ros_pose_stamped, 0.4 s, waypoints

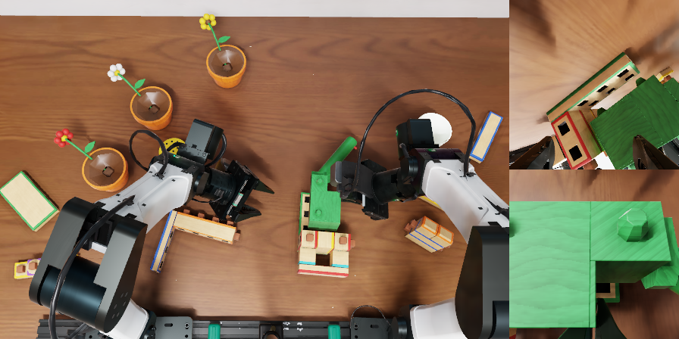R 264 -139 75, 3 66 -75, 100 -9 -4, 2. L 257 17 76, -8 -77 -64, 72 -48 49, 47. Camera 24 31 901, 34 0 -94, 0 -100 0
right_pose: {position: {x: 0.2641, y: -0.1391, z: 0.0755}, orientation: {x: -0.696, y: -0.627, z: -0.246, w: 0.251}}
right_gripper: {position: 0.0025}
left_pose: {position: {x: 0.2571, y: 0.0173, z: 0.0760}, orientation: {x: 0.838, y: 0.341, z: -0.199, w: 0.376}}
left_gripper: {position: 0.0474}

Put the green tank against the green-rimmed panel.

right_pose: {position: {x: 0.2664, y: -0.1305, z: 0.0815}, orientation: {x: -0.683, y: -0.626, z: -0.269, w: 0.263}}
right_gripper: {position: 0.0000}
left_pose: {position: {x: 0.2542, y: 0.0149, z: 0.0759}, orientation: {x: 0.833, y: 0.345, z: -0.213, w: 0.376}}
left_gripper: {position: 0.0477}
